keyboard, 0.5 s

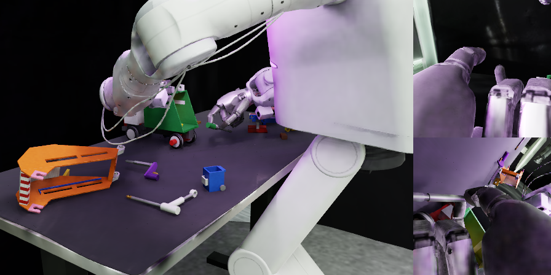R 34 272 1125, -40 63 -67, 72 -23 -65, 4, tips -34 -89 193, -32 -98 191, -18 -75 99, 1 -78 91, 19 -87 80. L -79 95 1081, 85 -27 46, -28 50 82, 23, tips -43 79 196, -41 110 196, -17 75 101, 3 76 93, 21 82 84. Camera 338, 0 26 97, 100 0 0

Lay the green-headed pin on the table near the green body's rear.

R> d6 f17 w4 i8 l1 x4 L> z3
